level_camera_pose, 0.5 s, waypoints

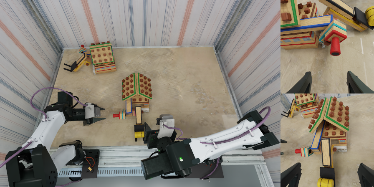R 50 611 203, -29 43 85, 95 25 19, 69. L -195 731 297, 82 53 23, 14 21 -97, 44. Camera 845, -1 87 49, 100 1 0
R512653301471543585595525519069 L451683324582553523514521403044

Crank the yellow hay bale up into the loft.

R515651302472541587595524520069 L457684323585548522506533406043
